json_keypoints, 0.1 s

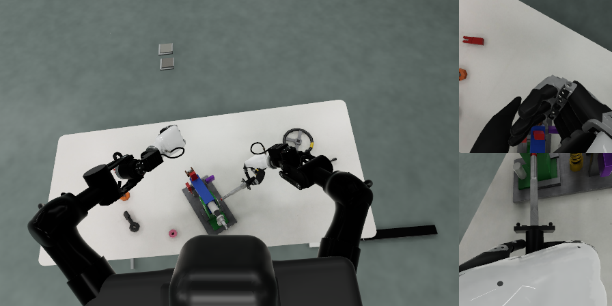R 409 -116 102, -49 40 -77, 84 45 -30, 20, tips -36 124 220, -31 162 204, -40 120 159, -60 125 150, -80 130 142. L 518 161 228, 27 11 -96, 52 -85 5, 43, tips 36 115 225, 30 174 207, 41 123 159, 61 128 151, 82 135 145. Camera 22 -29 1224, 41 -1 -91, -6 -100 -2
{"right": {"points": [467.8, -164.2, 195.1, 392.2, -124.9, 108.2, 426.3, -106.9, 96.1], "thumb": [-36.3, 123.8, 220.3], "index": [-30.9, 161.6, 204.3], "middle": [-39.6, 119.9, 158.6], "ring": [-60.0, 125.0, 150.0], "little": [-80.1, 129.9, 142.2]}, "left": {"points": [485.1, 148.6, 342.8, 534.3, 134.6, 229.8, 501.4, 188.3, 226.4], "thumb": [36.1, 115.0, 224.8], "index": [30.2, 174.1, 207.1], "middle": [41.0, 122.7, 159.2], "ring": [61.3, 127.8, 151.1], "little": [81.7, 134.6, 144.6]}}

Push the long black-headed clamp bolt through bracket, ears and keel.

{"right": {"points": [464.1, -158.2, 195.8, 397.1, -114.2, 105.9, 414.0, -105.3, 99.9], "thumb": [-36.3, 123.7, 220.4], "middle": [-39.5, 119.9, 158.5], "little": [-80.1, 129.9, 142.0]}, "left": {"points": [485.4, 148.6, 343.0, 535.3, 133.2, 230.0, 500.8, 189.7, 226.5], "thumb": [36.1, 115.5, 224.7], "index": [30.4, 173.4, 207.2]}}
